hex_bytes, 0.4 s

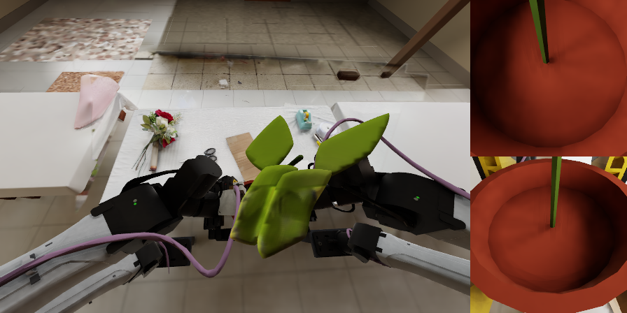R 117 390 52, -75 66 -9, -10 3 99, 94. L 19 407 44, 71 70 -1, 4 -5 -100, 94. Camera 971, 3 89 45, 100 -3 0

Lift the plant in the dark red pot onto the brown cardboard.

7A4A6D7877F784084E0037E75807F27F98197E100F
